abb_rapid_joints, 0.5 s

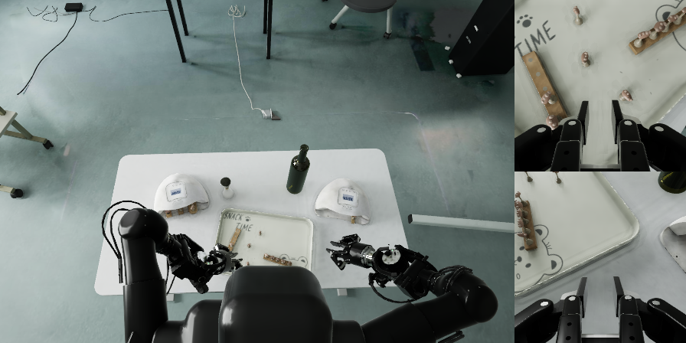R joints 68 -64 -29 97 68 9 -14, 312 -263 93, 37 53 -76, 82 -58 0, 29. L joints -97 12 50 -115 -118 -14 -26, 274 80 69, 30 -37 -88, -77 -64 1, 25. Camera 13 0 1235, 47 1 -88, 2 -100 0
T_ROB_R: MoveAbsJ [67.7,-64.0,-29.4,97.2,68.2,8.6,-14.4], vmax, fine, tool0;
T_ROB_R: g_MoveTo 29.1;
T_ROB_L: MoveAbsJ [-96.6,12.2,49.8,-115.2,-118.5,-14.3,-26.4], vmax, fine, tool0;
T_ROB_L: g_MoveTo 24.7;

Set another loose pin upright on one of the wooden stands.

T_ROB_R: g_MoveTo 30.4;
T_ROB_L: MoveAbsJ [-97.0,8.0,50.8,-114.3,-113.3,-12.9,-24.0], vmax, fine, tool0;
T_ROB_L: g_MoveTo 26.2;
